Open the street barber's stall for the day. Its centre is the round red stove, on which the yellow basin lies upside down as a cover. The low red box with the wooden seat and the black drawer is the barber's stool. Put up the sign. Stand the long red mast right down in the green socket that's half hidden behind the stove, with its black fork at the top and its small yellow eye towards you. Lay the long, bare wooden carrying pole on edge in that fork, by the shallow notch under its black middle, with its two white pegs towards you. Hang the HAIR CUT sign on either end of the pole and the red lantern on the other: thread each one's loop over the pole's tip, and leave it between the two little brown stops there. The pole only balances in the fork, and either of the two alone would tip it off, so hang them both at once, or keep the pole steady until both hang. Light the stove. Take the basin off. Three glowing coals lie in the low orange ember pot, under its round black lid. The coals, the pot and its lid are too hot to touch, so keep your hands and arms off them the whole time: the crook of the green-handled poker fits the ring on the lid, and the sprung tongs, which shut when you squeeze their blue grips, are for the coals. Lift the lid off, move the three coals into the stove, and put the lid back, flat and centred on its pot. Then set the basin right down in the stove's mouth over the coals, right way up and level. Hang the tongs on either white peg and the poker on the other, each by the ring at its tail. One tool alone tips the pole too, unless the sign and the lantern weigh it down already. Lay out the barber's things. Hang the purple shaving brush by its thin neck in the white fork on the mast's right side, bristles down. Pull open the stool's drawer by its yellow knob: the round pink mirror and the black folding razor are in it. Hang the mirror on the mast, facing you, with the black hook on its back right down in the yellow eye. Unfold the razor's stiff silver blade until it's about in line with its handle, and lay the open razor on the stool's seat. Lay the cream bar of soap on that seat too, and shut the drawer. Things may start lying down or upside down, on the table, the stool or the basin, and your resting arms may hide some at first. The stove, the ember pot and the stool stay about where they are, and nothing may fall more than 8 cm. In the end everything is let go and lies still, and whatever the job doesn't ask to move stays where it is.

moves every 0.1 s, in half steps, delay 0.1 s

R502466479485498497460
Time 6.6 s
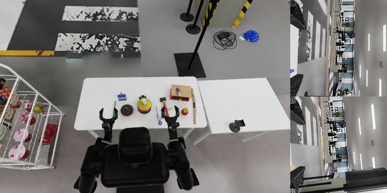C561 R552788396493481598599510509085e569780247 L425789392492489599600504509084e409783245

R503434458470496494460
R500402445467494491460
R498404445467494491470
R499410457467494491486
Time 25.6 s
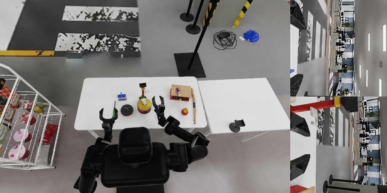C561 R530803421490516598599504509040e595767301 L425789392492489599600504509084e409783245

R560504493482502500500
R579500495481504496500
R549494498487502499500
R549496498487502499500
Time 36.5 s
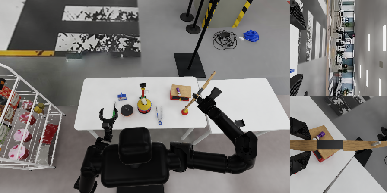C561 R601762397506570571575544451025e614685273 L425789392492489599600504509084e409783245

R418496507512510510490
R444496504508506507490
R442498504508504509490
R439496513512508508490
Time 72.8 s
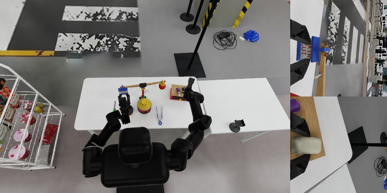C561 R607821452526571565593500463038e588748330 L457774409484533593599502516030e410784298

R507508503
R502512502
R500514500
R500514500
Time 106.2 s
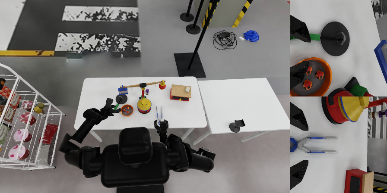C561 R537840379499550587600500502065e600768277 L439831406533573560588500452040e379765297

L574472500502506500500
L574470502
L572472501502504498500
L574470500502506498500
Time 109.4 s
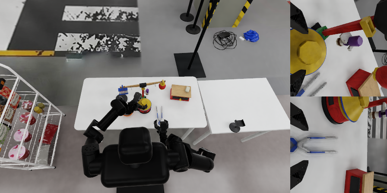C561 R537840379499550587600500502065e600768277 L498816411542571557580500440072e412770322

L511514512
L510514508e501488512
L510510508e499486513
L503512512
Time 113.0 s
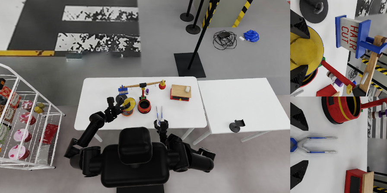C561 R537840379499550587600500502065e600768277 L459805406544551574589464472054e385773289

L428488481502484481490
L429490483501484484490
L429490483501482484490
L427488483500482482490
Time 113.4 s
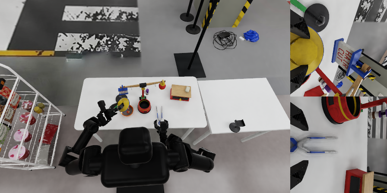C561 R537840379499550587600500502065e600768277 L446802403542544580586452481054e380772276

L429490483500484482490
L429488483501484484490
L426488481500482482490
L429486483501484484490
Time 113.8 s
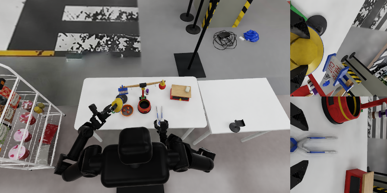C561 R537840379499550587600500502065e600768277 L432799400538538584580441491054e378769266

L429488485501484484490
L429486483500482482490
L429488485500482482490
L429488483501482484490
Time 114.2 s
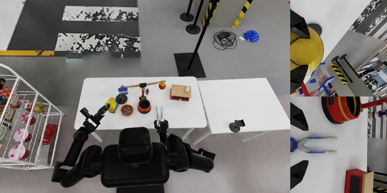C561 R537840379499550587600500502065e600768277 L419797397532533589572431500054e378767257

L429486483502482483490
L433488484501484484490
L457494491500490490490
L464494493500492492490
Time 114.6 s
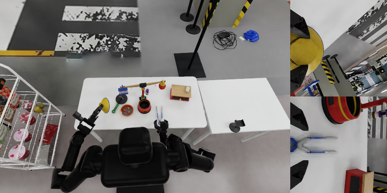C561 R537840379499550587600500502065e600768277 L406794394526529592563423507054e380767250

L467494491500492490490
L465496491500492492490
L474496493501494494490
L478498494501496496490
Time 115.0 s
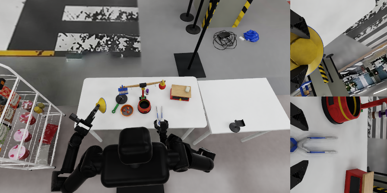C561 R537840379499550587600500502065e600768277 L400793393523527593558419509054e381767247

L482498494499496496490
L482498494499496496490
L485498495499496496490
L485496497501496496490
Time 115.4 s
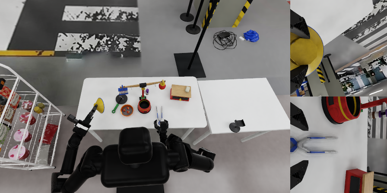C561 R537840379499550587600500502065e600768277 L396792392521526594555417511054e381766246

L487498497
L491500496
L497500497
hold
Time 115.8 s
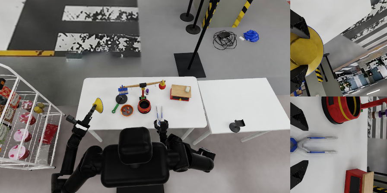C561 R537840379499550587600500502065e599768277 L394792392520526595554417511054e382766245

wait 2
R501514522
R501524541
R499524545
R500518537500502502500
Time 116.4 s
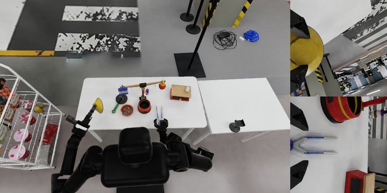C561 R537843384499550587600499502065e597770279 L394792392520526594554417511054e382766245

R499514525
R500512518
R500510518
R499508516
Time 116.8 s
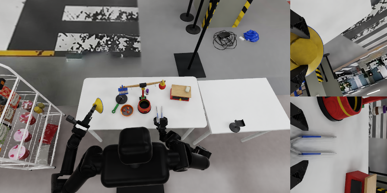C561 R537846388499550587600500501065e595773281 L394792392520526594554417511054e382766245

R499508515
R499508513
R499510515
R499510515
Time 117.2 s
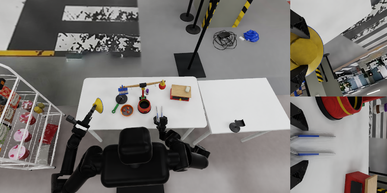C561 R537847391499550587600500501065e593774282 L394792392520526594554417511054e382766245

R500506508
hold
hold
hold
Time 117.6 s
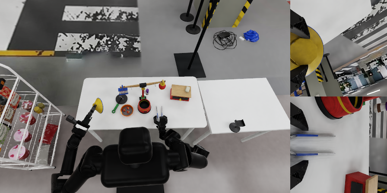C561 R537848392499550587600500501065e592774283 L394792392520526594554417511054e382766245

hold
R498500500500500500471
R500500500500500500471
R500500500500500500475
R500500500500500500487
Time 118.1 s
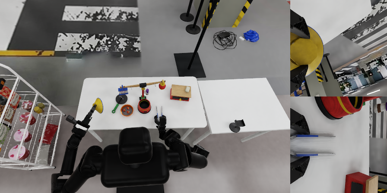C561 R537848392499550587600500501045e592775283 L394792392520526594554417511054e382766245

R500500500500500500494
R500500500498500500495
hold
hold
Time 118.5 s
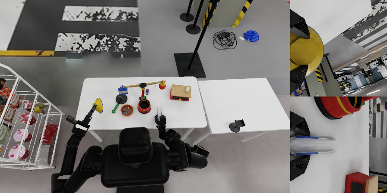C561 R537848393499550587600501501041e593774283 L394792392520526594554417511054e382766245

R496456499497496497506
R490412500495490495500
R473382510492478493500
R464384512488472492500
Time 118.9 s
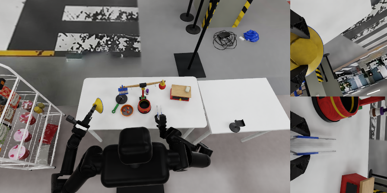C561 R536839391496555584600498506040e598769285 L394792392520526594554417511054e382766245

R460388513488468490500
R458390513488468490500
R450406515488468490500
R442416517488468490500
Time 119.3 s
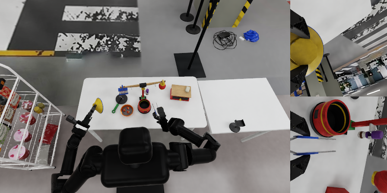C561 R527819391481567572595493532040e604758297 L394792392520526594554417511054e382766245

R434440516488472490500
R428454518490474490500e447518577
R443472512492480493500
R443482512493482495500
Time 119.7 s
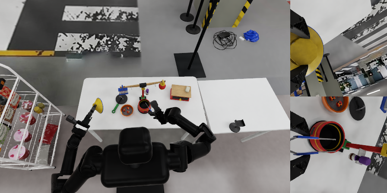C561 R515811393474574562587491548040e598758310 L394792392520526594554416511054e382766245

R435494510490480492500
R430494509489480494500
R433492510490480494500
R430496509488480492500
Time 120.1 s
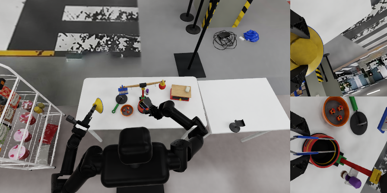C561 R503810394470580552580491560040e587759322 L394792392520526594554416511054e382766245

R430496507488480492500
R433496510490480492500
R430498507488478492500e441452566
R434500506488480492500e448444560
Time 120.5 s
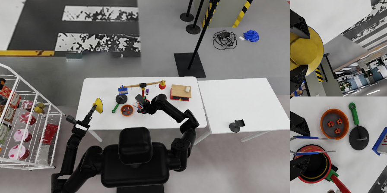C561 R489811395467586540569493572040e574756334 L394792392520526594554416511054e382766245

R439504511490480490500
R438512507490478492500
R442512504490480492500
R470506504495490495500e469452527
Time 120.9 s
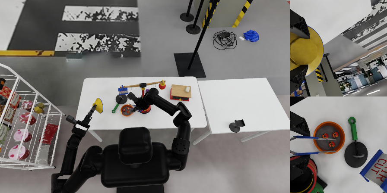C561 R476812395466590527557496582040e562747344 L394792392520526594554416511054e382766245

R476508503495492497500e480452523
R485518507497490495500
R478518505497490495500
R478514501495492497500
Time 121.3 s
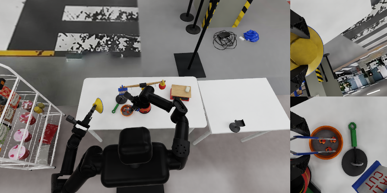C561 R470815396467592522551498586040e555740348 L394792392520526594554416511054e382766245

R482510502497494497500e476472511
R486508503497496497500e482472510
R491506504499496496500
R491508504498496498500
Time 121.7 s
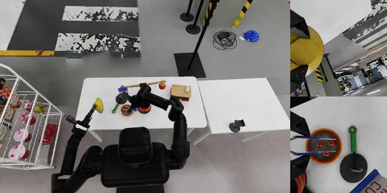C561 R467817396468593518548500588040e550736350 L394792392520526594554416511054e382766245

R486508501498494498500
R490506502
R494500499
Re498488502
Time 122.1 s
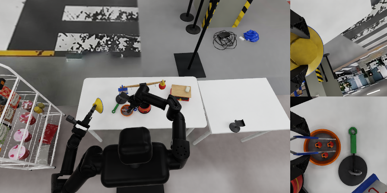C561 R465819396469594516546500589040e547735351 L394792392520526594554416511054e382766245

Re500488502
R501498504
hold
hold
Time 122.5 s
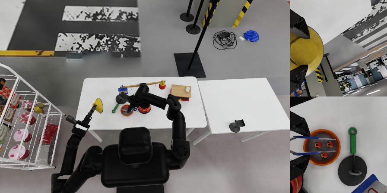C561 R465819396469594516545500589040e547734351 L394792392520526594554416511054e382766245

hold
hold
hold
hold
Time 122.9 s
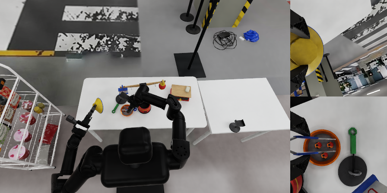C561 R465819396469594516545500589040e547734351 L394792392520526594554416511054e382766245

hold
R502514500498500498500
R503528497497500497500
R503522495
R500522492
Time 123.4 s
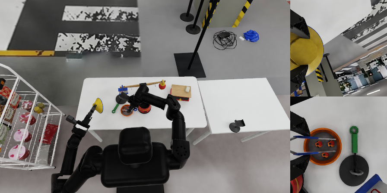C561 R466822396470594515546500589040e546734351 L394792392520526594554416511054e382766245

R499522494
R499526494
R499516494
R499514496
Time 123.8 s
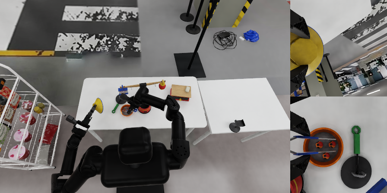C561 R466825396470594515546500589040e546736350 L394792392520526594554416511054e382766245

R499514496
R499518496
R499518494
R499516494
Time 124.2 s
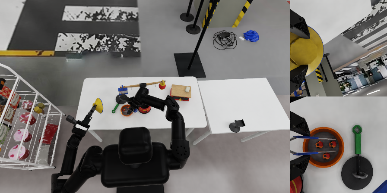C561 R466827396470594515546500589040e545737350 L394792392520526594554416511054e382766245

R499510496
R499504496
R497502497
R497502497
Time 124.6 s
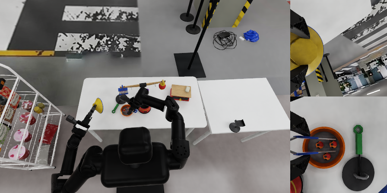C561 R465829396470594515546500589040e545737350 L394792392520526594554416511054e382766245

R497502497
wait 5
R500500500500500498490
hold
R500500500500500500483
R502498502500500500485
R502500502500500500486
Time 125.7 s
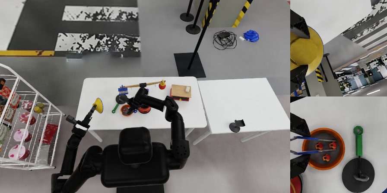C561 R465829395471595514545500589036e544737350 L394792392520526594554416511054e382766245

R500500502500500500486
R500500502500500500486
R509456502
R515412505500500498490
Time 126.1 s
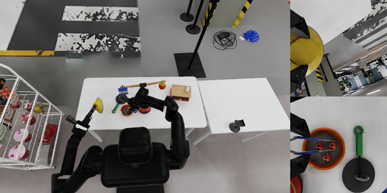C561 R466828395471595514545501589036e545736350 L394792392520526594554416511054e382766245

R542400522499500496490
R567418526498500492490
R579444526496500491490
R568456520496500493490
